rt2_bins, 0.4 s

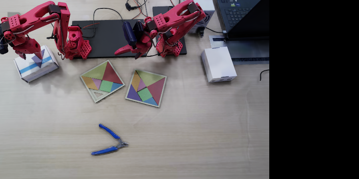R 47 -320 72, -1 2 -100, 1 100 2, 53. L 45 36 48, 11 -34 -93, -20 91 -36, 88. Camera 388 24 622, -34 2 -94, 4 100 1

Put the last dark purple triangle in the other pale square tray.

0 124 125 122 128 128 120 136 128 128 129 127 128 128 60
